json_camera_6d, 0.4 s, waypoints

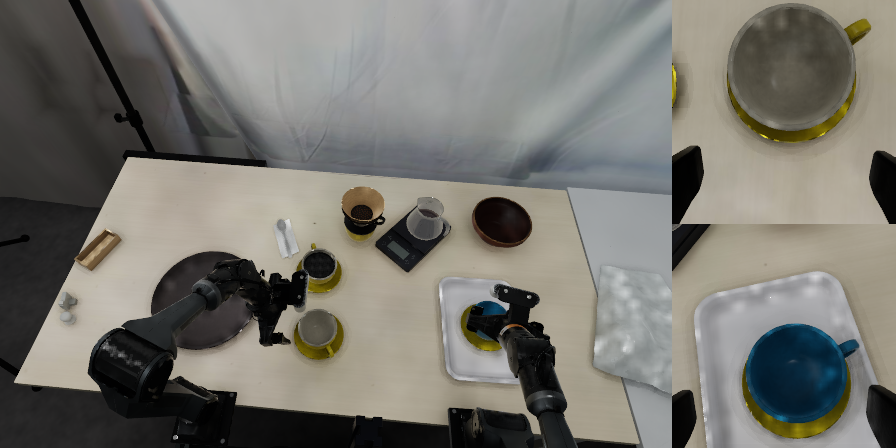R 362 214 911, 12 -3 99, 96 25 -11, 99. L -113 222 952, 40 52 75, -5 83 -55, 99. Camera 1023, 2 -56 -83
{"right": {"position": [0.362, 0.214, 0.911], "rotation": [0.242, -0.968, -0.064, 0.962, 0.248, -0.111], "gripper": 0.099}, "left": {"position": [-0.113, 0.222, 0.952], "rotation": [0.915, -0.179, -0.362, -0.053, 0.834, -0.548], "gripper": 0.099}}

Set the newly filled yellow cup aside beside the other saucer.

{"right": {"position": [0.361, 0.178, 0.887], "rotation": [0.140, -0.961, -0.237, 0.982, 0.166, -0.090], "gripper": 0.100}, "left": {"position": [-0.103, 0.228, 0.958], "rotation": [0.913, -0.171, -0.370, -0.070, 0.828, -0.557], "gripper": 0.099}}
